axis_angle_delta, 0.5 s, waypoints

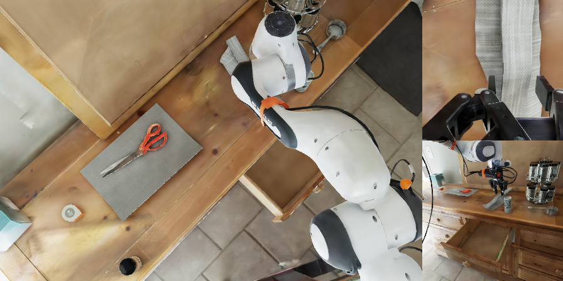R 767 -8 58, 9 2 -100, -21 98 0, 47. Camera 356 275 1160, 23 -8 -97, -31 -95 0

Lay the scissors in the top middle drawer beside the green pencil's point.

position: -0.4 0.9 2.7; rotation: 0.25 -0.25 0.94 0.5; gripper: 5.0
